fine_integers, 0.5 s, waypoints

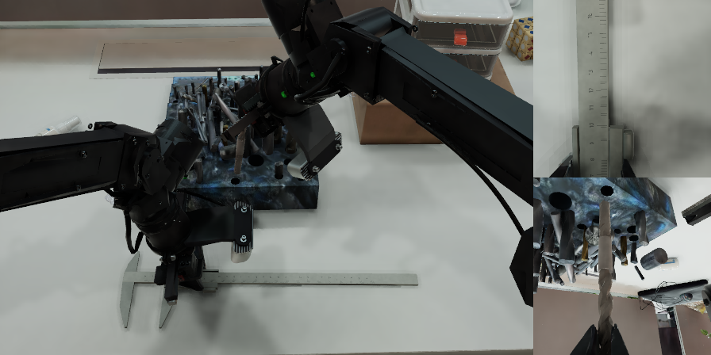R 439 7 199, 45 48 -76, -72 69 1, 9. L 325 80 14, -3 -29 -96, -100 5 1, 29. Camera -124 13 718, 66 -4 -75, -5 -100 1
43946,749,19938,-9638,22690,3735,944,32466,7986,1366,20065,-20992,2874,2928

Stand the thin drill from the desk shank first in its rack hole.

43724,920,19439,-10066,22622,4107,0,32467,7985,1375,20065,-20977,2876,1838
